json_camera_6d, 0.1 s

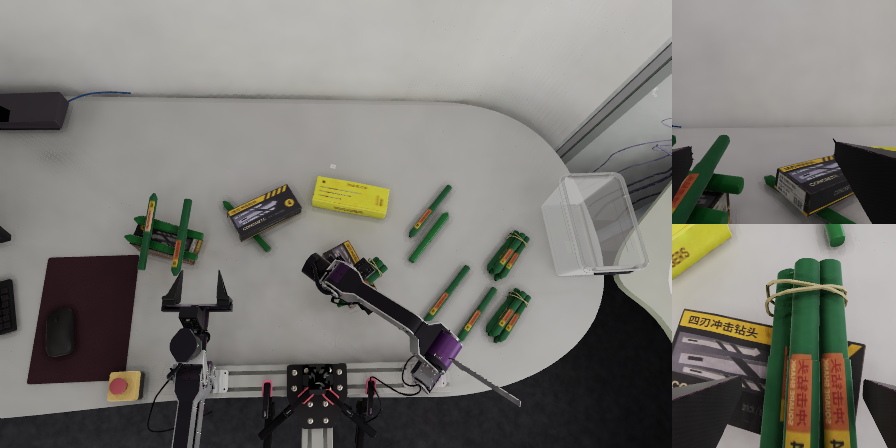R 55 154 1198, 25 5 97, 64 74 -21, 76. L -336 127 1104, -1 -94 34, 100 0 4, 88. Camera 1301, 5 -33 -94
{"right": {"position": [0.055, 0.154, 1.198], "rotation": [0.725, -0.672, -0.150, 0.642, 0.738, -0.206], "gripper": 0.076}, "left": {"position": [-0.336, 0.127, 1.104], "rotation": [0.041, -0.343, -0.939, 0.999, 0.002, 0.043], "gripper": 0.088}}

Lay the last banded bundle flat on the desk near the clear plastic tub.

{"right": {"position": [0.060, 0.159, 1.217], "rotation": [0.720, -0.676, -0.156, 0.642, 0.734, -0.223], "gripper": 0.076}, "left": {"position": [-0.337, 0.112, 1.112], "rotation": [0.040, -0.365, -0.930, 0.999, 0.000, 0.043], "gripper": 0.088}}
